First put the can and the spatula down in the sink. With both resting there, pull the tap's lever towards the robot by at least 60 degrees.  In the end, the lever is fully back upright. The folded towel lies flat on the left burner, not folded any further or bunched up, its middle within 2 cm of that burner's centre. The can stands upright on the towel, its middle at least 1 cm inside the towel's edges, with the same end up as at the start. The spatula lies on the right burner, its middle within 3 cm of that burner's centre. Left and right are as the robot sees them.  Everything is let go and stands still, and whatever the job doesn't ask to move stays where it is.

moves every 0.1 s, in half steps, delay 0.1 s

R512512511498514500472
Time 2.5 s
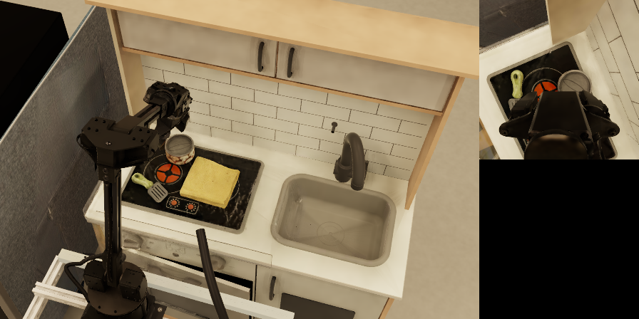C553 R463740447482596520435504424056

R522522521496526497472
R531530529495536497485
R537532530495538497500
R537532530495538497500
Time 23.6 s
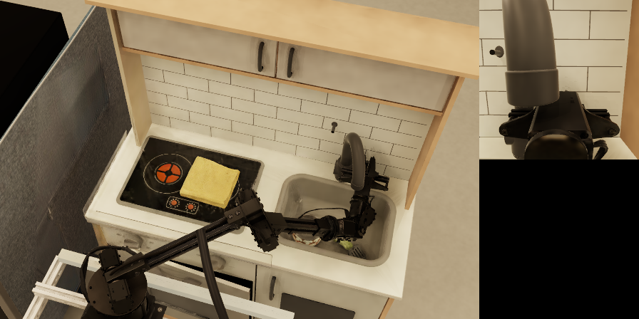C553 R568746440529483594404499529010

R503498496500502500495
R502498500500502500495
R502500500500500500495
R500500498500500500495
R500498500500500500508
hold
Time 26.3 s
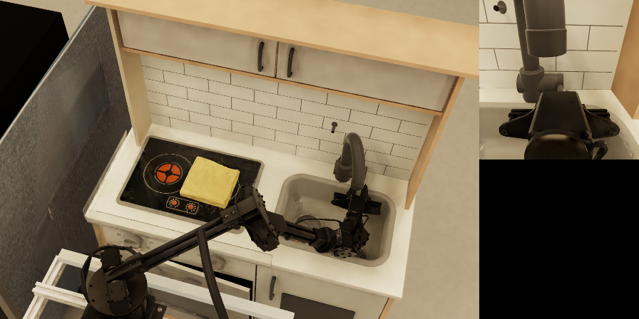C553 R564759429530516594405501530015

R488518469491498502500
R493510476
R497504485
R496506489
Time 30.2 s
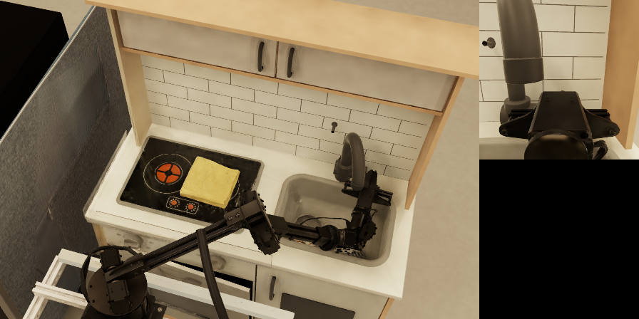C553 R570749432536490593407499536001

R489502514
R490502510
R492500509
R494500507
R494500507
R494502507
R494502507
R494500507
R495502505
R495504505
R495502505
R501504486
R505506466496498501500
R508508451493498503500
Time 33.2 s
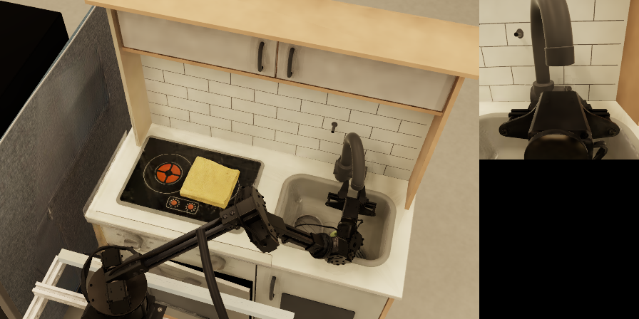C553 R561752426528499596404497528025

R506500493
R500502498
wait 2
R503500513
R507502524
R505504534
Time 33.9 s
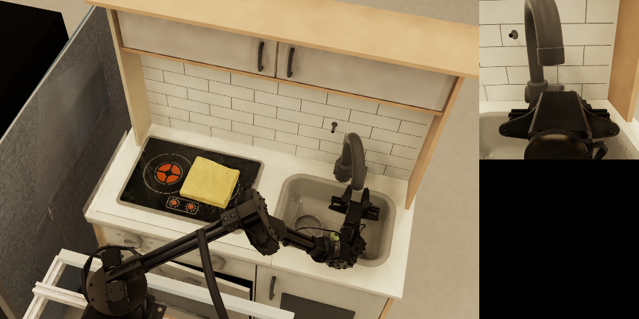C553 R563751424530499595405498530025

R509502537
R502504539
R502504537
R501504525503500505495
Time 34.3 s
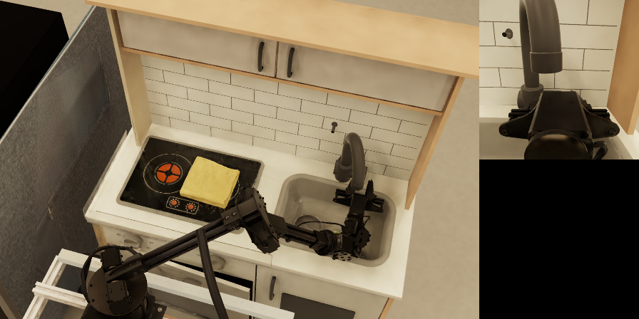C553 R565751429530499595405502530025

R497504514503500505495
R496504507501498504495
R498502508501500504495
R499502506501500504495
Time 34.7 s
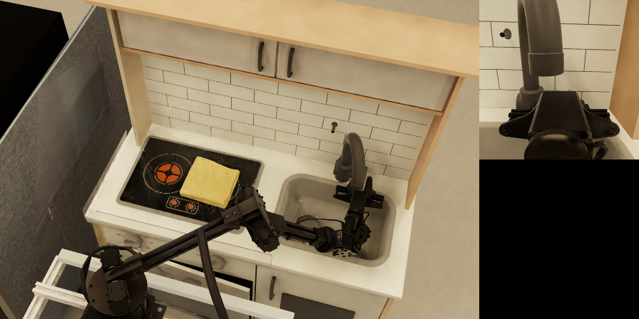C553 R565751431530498595405501530019

R498502508501498504495
R499502506501498504495
R497504504502500502495
R498502502502500502495
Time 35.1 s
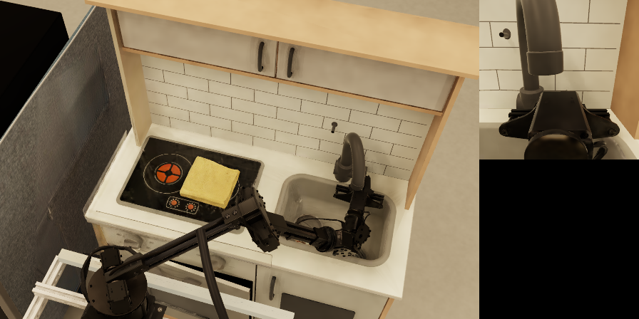C553 R565751431530498595405500530012

R500498502500500500495
R500500500500500500495
R498500500500500500495
R498500500500500500495
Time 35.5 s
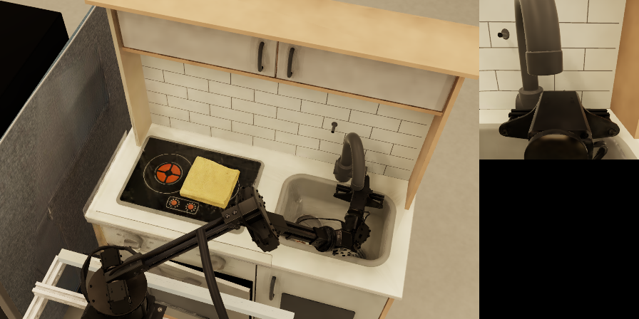C553 R565751431531498595405499531008

R498500502500498500495
R500498500500498500508
hold
hold
hold
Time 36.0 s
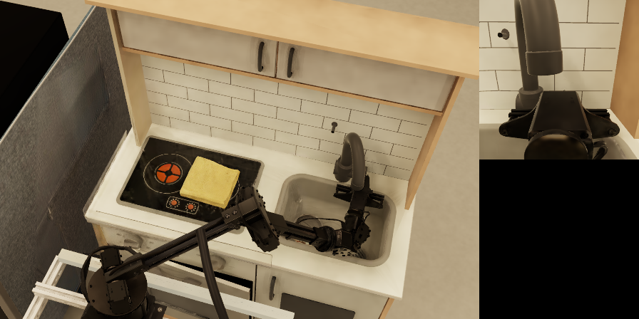C553 R565751431531498595405499531008

R502488511509500498500
R505480517515500495500
R509480526515502495500
R508480539513500497500
R509482543509500496500
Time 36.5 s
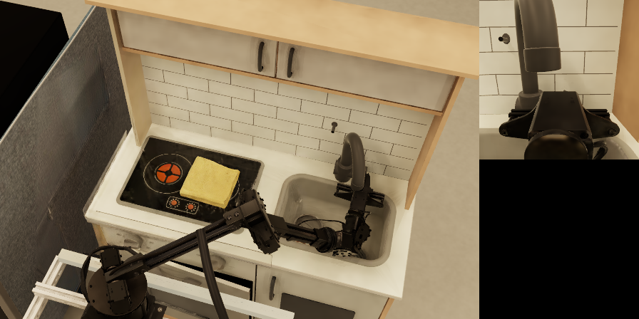C553 R566750433530491595405498530008

R508488542505502495500
R504490527
R503492515
R502494509
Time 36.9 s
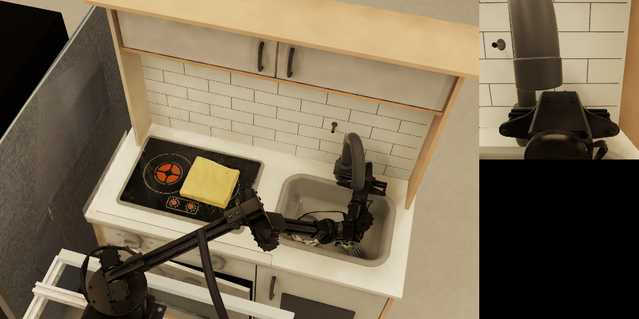C553 R567749438530487595405498530007

R502494509
R502492509
R502494509
R502494509
R500494510
R503492507
R502492509
R501496506
R503494515
R505492524502500498500
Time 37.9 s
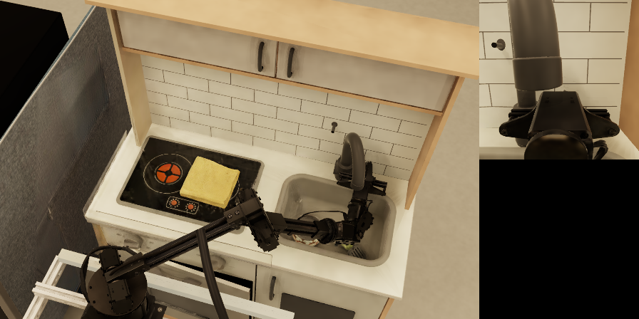C553 R567749438530487595405498530007

R502494519
R502496511
R502496509
R502494509
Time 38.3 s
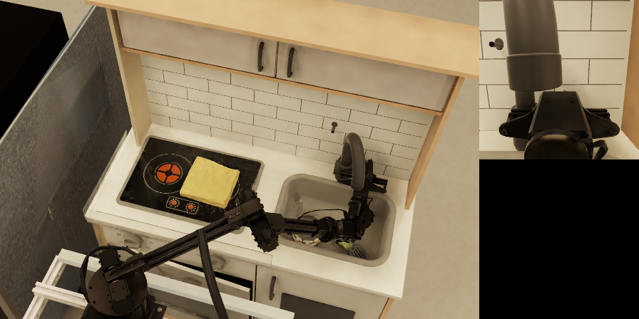C553 R568749440529486595404498529007

R500494508
R503496507
R503496507
R501494506
R500494508
R503494507
R500496508
R503496507
R502496500500502500517
R503496496500502500517
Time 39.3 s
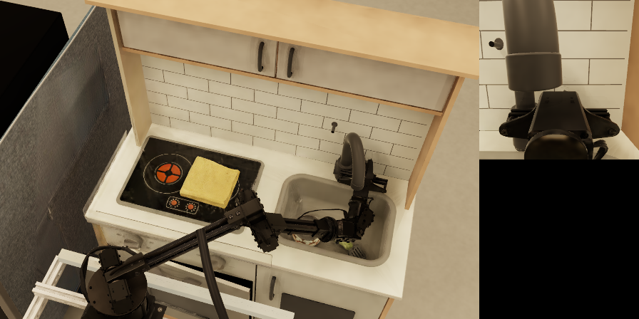C553 R568749440529486595404498529011

R502494492502500500510
R503496484
R498498471498500500500
R494500458
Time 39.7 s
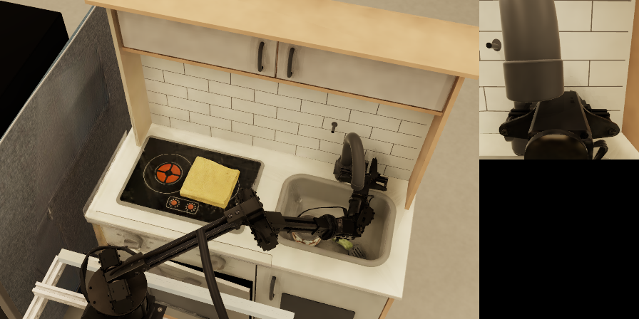C553 R568748441530487594405498530023

R480504428496502499500
R471508406492502498500
R463506413484504501500
R455504429477506501500
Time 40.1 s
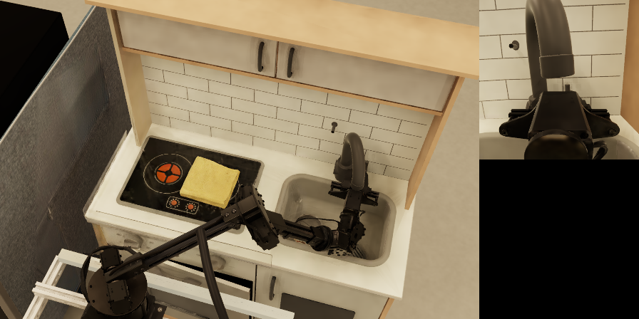C553 R561750430529491595404494529023

R458494458467504503500
R465494481458504508500
R465492493458504508500
R459492500458502508500
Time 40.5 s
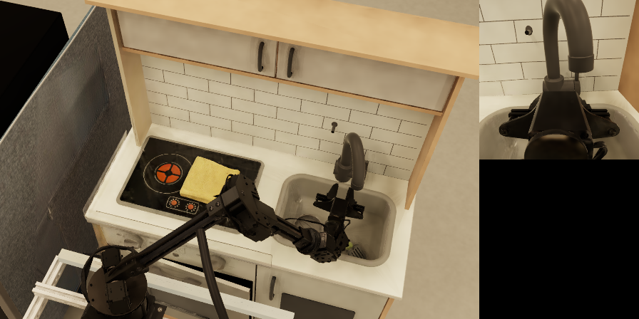C553 R554751423532516593406496533023

R454496505457500509500
R449494512458498514500
R448494514458500514500
R448496514459500512500
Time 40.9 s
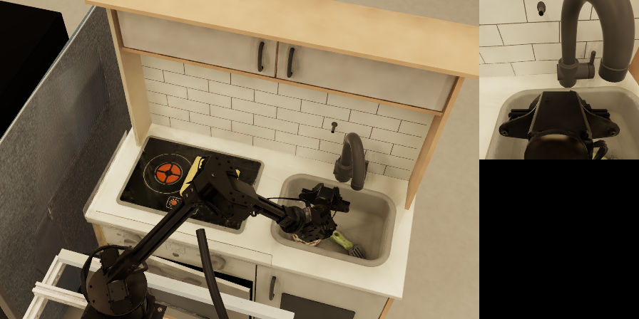C553 R545752423530548582407498536023

R449496512459498512500
R449496512459498512500
R449496512459498512500
R449498512459498512500
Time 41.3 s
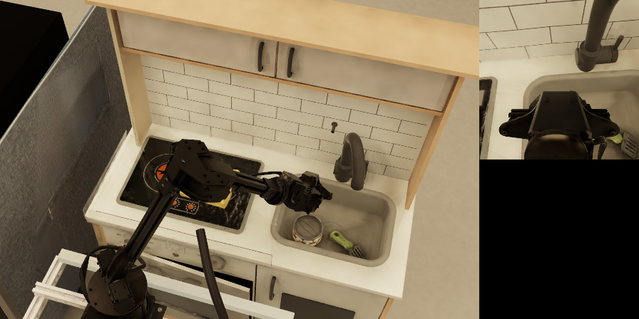C553 R536752425524574562407498538023

R425498517463496509507
R405496525468492508507
R386494527469490510500
R376496527469490510500
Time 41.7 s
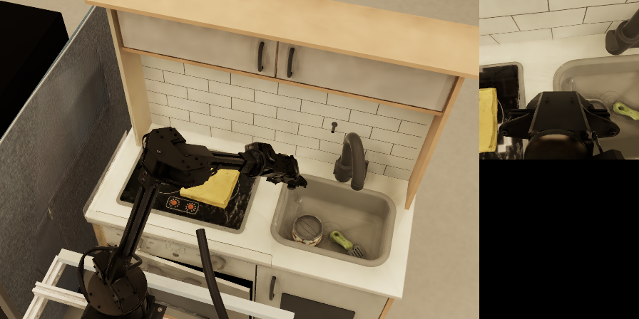C553 R522753428518590540408501539029

R375496523469490510500
R373498523469488512500
R378502517467488512500
R383508514467488512500
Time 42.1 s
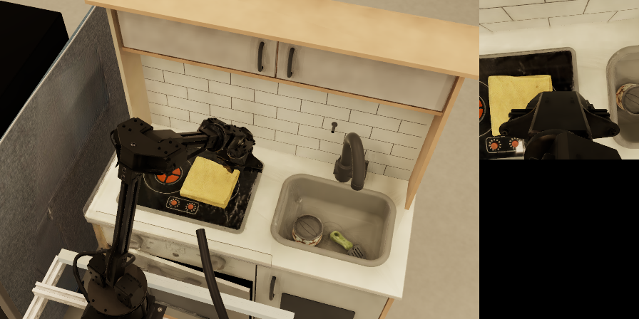C553 R498752433509597520407501537029

R411514508476490507500
R437520499483492505500
R469514493489496504500
R491508492493498503500
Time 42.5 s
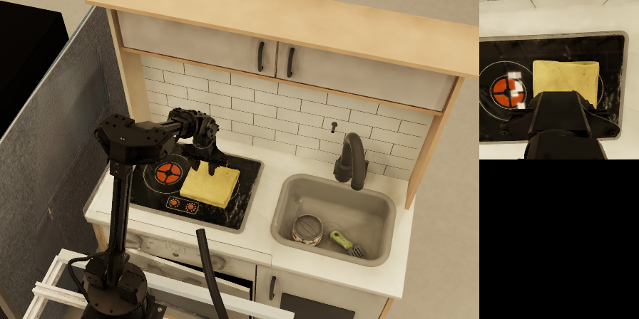C553 R482754435503600507405501532029

R502504492
R502504492
R502504492
R502504492
R504504493
R503502495
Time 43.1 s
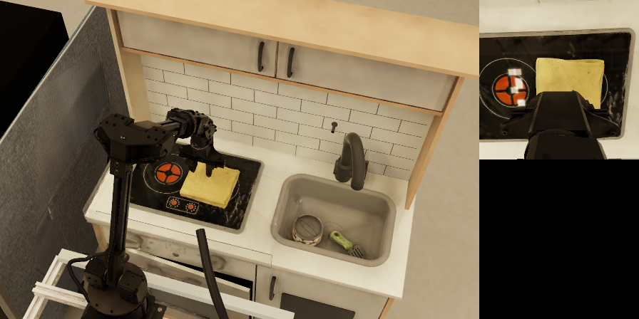C553 R481755435503600506405501532029

R501502496
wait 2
R502516498
R500536500
R500538500
R500530500
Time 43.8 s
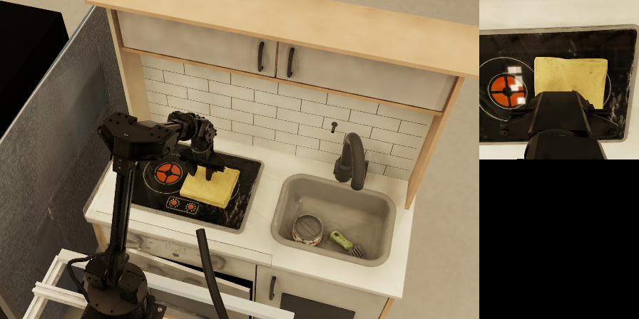C553 R481759434502600504405501532029

R500518502
R500510502
R489508504
R480506508
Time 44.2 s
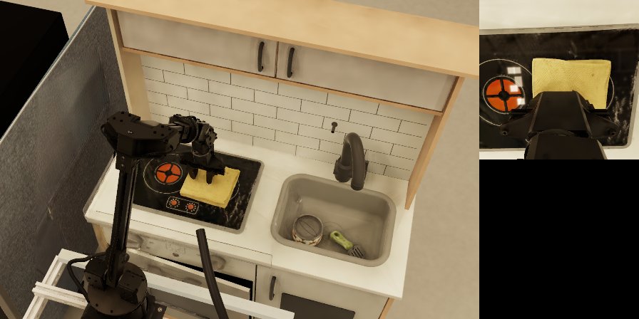C553 R481761435502600504405501532029

R461506512
R441506516
R422506523
R411506524
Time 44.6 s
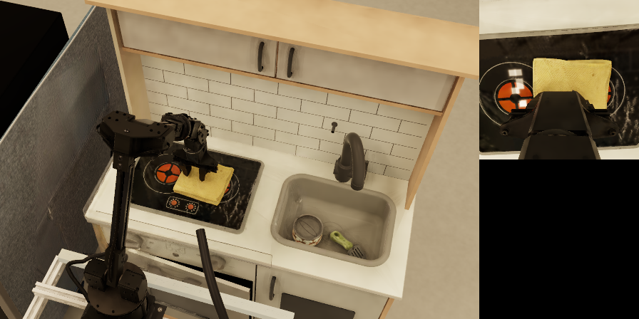C553 R475761437503600505406501534030

R415506523500494500500
R422508521
R440508514
R453508509
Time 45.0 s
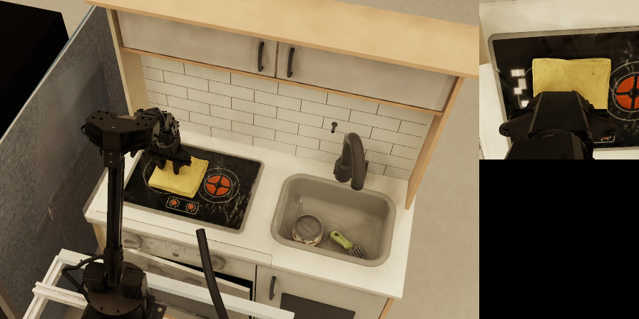C553 R462761441503600505406501533030

R473508504
R484508501
R490508498
R492508500
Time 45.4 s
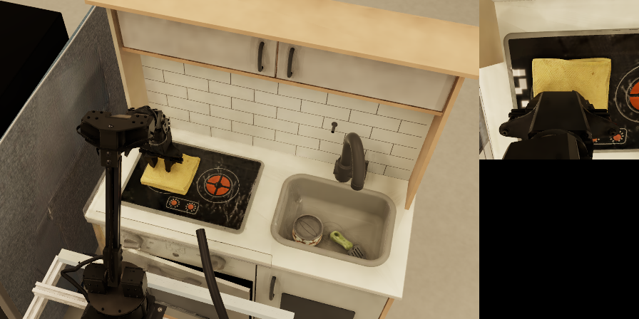C553 R458761442503600506405501532030

R490508500
R490506500
R492506498
R494506499
R496504499
hold
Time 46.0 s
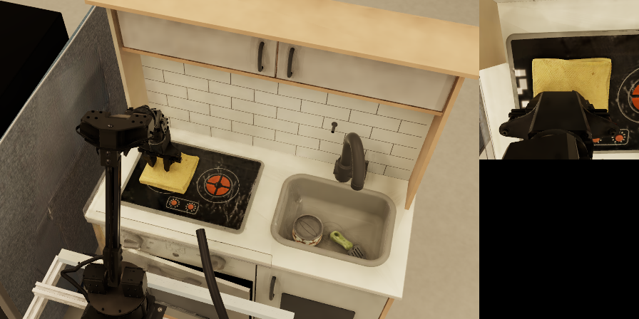C553 R458761443503600506405501532030

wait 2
R503474496
R505446497
R540446484502488500512
R581450476510478500512
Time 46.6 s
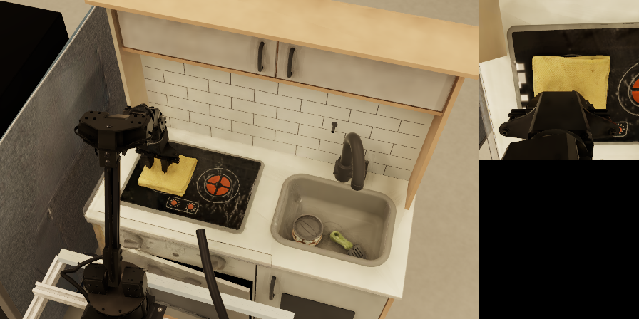C553 R457758441503600502404502529032

R606466461510476500507
R624482454510480500500
R624490454510478500500
R624490452510478500500
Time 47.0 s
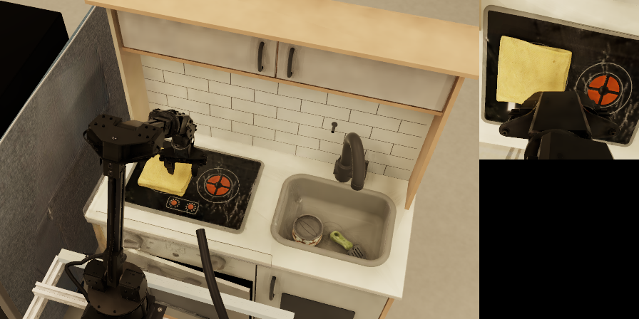C553 R473755434500600505400500507041

R625490450510480500500
R625490448509482498500
R623492448509480498500
R623494450510478500500
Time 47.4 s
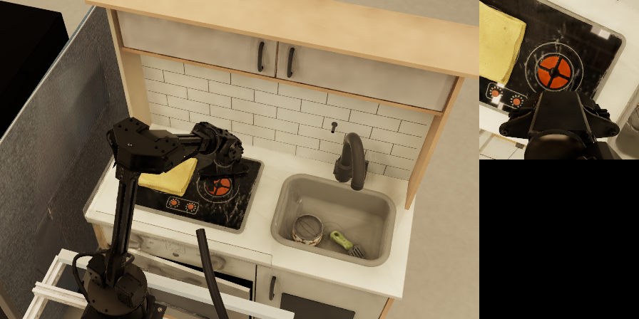C553 R494755425497599510401499486041

R624492446508480500500
R624492444509480498500
R622494444509478498500
R620498443509478498500
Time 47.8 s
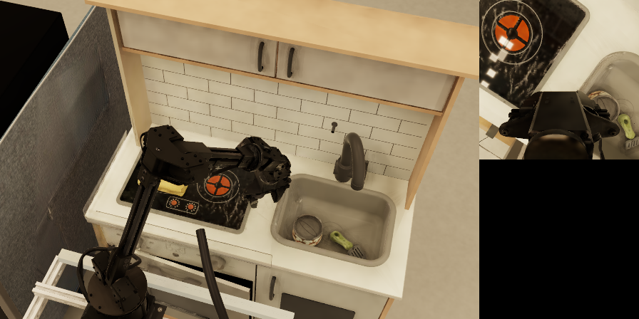C553 R515756416494599513406499466041

R620504445509478498500
R620510445507476497500
R616522453507476497500
R611534458507474497500
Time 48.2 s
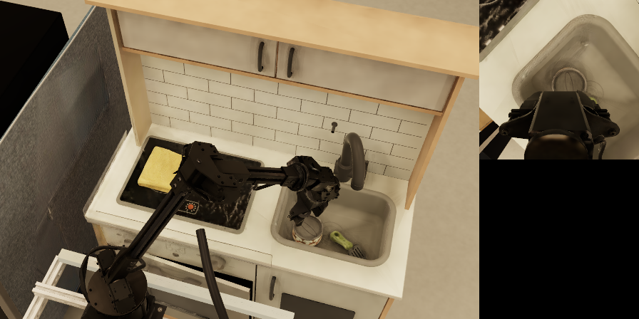C553 R536759409490598516415500448041

R593552476504486499500
R577566492
R553554499
R535538501
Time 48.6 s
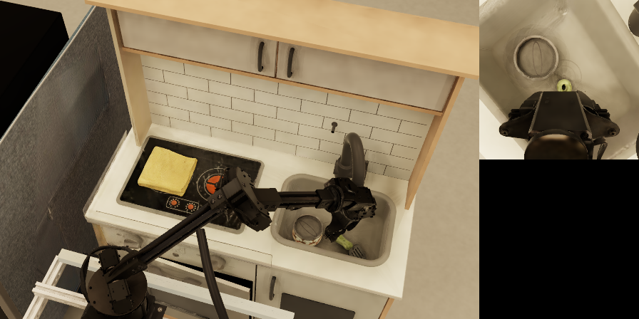C553 R552771408488598517419500441041

R523510497
R516490493
R514482491
R514480491
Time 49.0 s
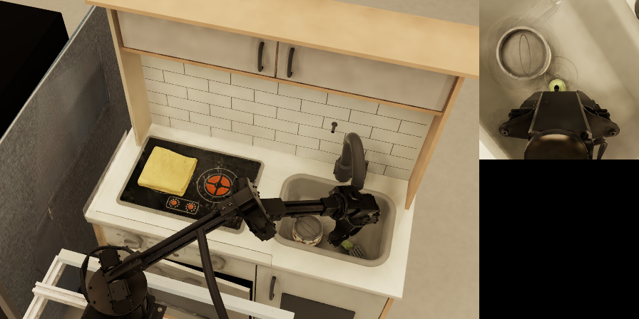C553 R554777408487598517420500440041

R514480491503498495500
R514480491
R512486492
R509488494
R505492495
R505494497
hold
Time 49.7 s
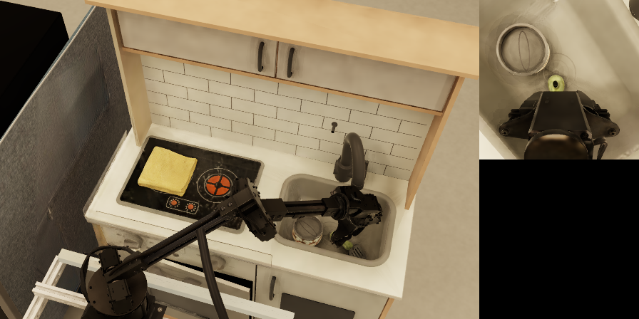C553 R555775408488598518419501441041

hold
hold
R500518500
R498536500
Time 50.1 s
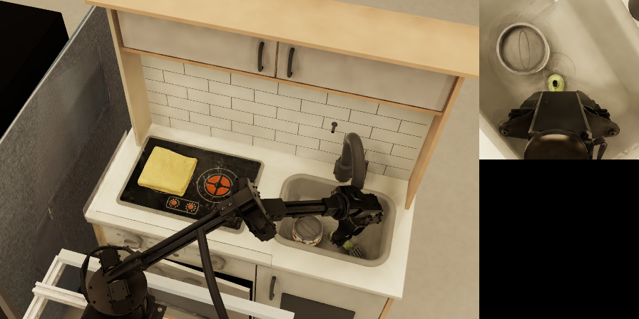C553 R555775408489598518420502440041

R500538500
R498538500
R500526500
R500514502
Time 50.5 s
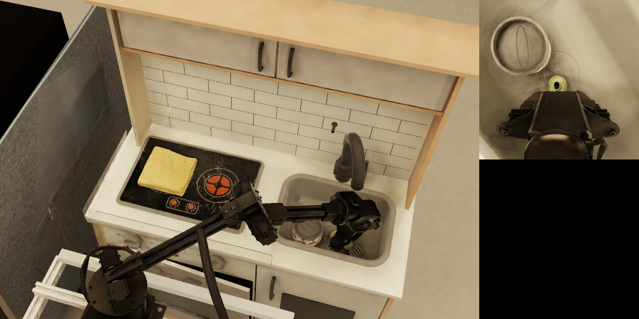C553 R555780407487598517420500440041

R502508502500502498460
R502506502500500498460
R502506502500500500474
R502506502500500500479
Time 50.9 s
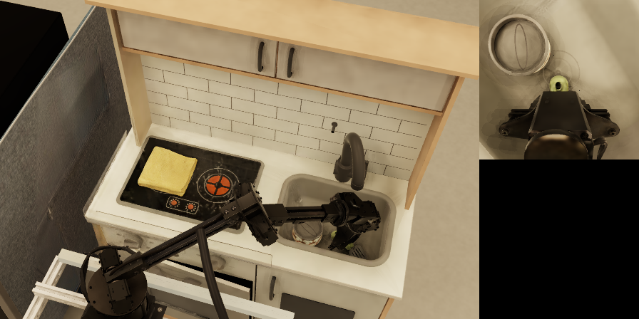C553 R555781407488598517420501440022

R500506502500500500479
R498504502500500500479
R498504500
hold
R498504500
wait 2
R490474500
R482444500
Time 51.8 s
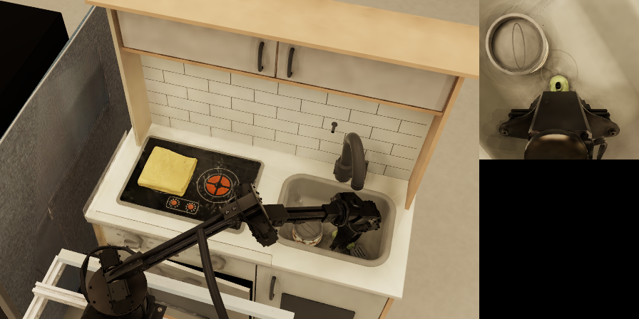C553 R555781407488598517420501440022

R469410502
R464382507
R440390514501512494490
R417412517501526494490
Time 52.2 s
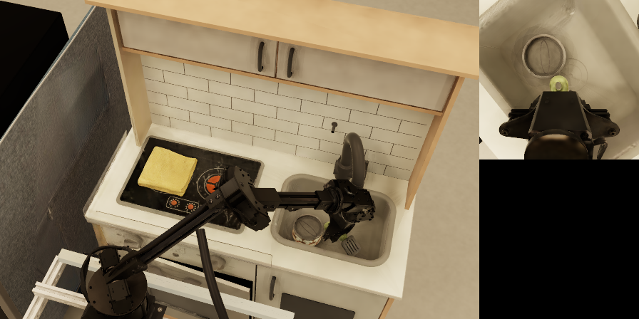C553 R548766405488598517419500441022

R393438533502534498490
R386454546502532498490
R386466558502530500490
R390474567502532500490
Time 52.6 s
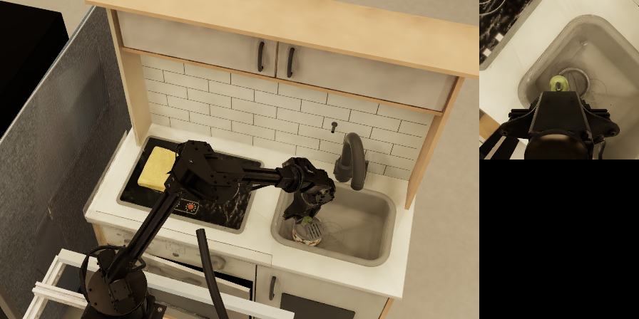C553 R529757410493598519408501461022

R391482573500530498490
R390484577502528498490
R388488577502526500490
R388488577500528500490
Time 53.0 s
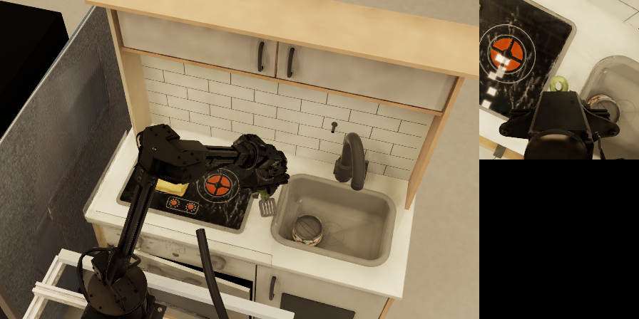C553 R509755424497598520401500486022

R396506566500524498490
R403522562502518498490
R438538534500508500490
R469546514
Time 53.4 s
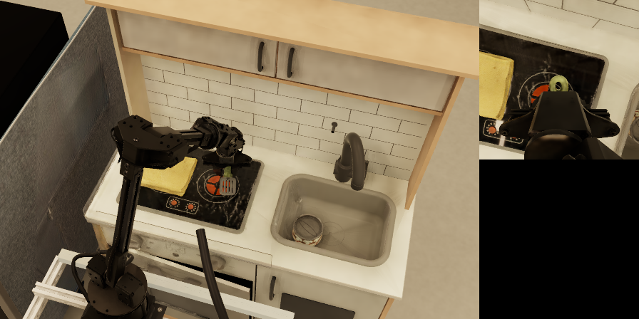C553 R492757437503597522400502504022

R486536499
R495518497
R498502500500504502516
R496498499500504502516
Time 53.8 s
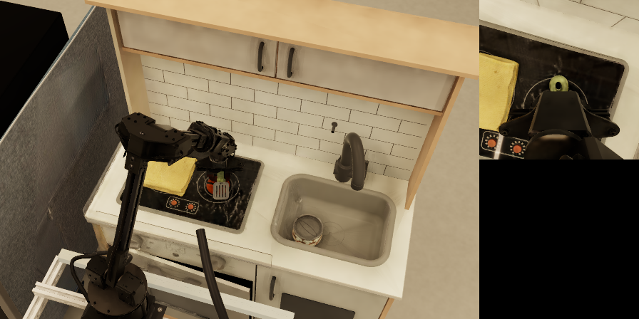C553 R490763437502598520400502503023

R496498499500502502513
R498496502
R498496500
hold
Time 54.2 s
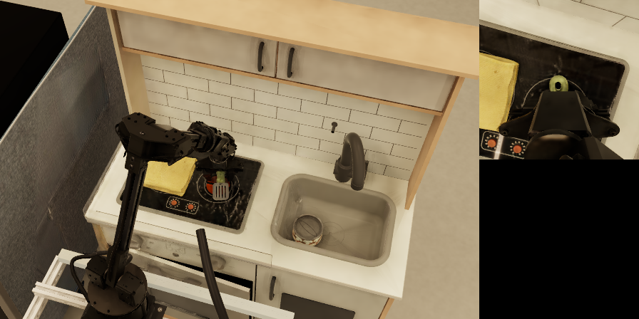C553 R490763437502598521400502503037

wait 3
R502470500
R502442498
R541442482502514498491
R577454465503526496491
R605480446500534498495
